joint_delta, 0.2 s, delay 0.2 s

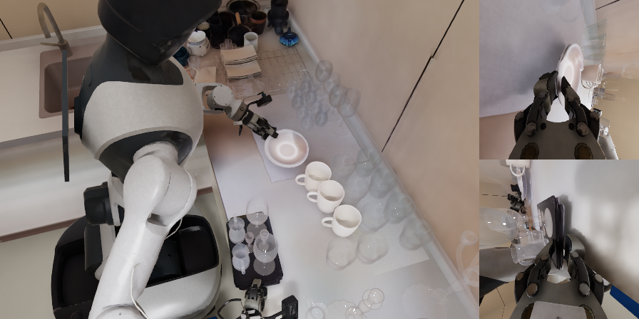R joints -135 -43 119 -89 27 -35 68, 189 -376 21, 42 79 -45, -4 -48 -87, 19. L joints 99 -74 -79 -111 17 19 -28, 408 126 47, 72 -48 -50, 22 -53 82, 5. Camera 54 -662 1083, 16 56 -81, 96 -27 0

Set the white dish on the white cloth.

R500500500500500500500481 L490495504532501479509495
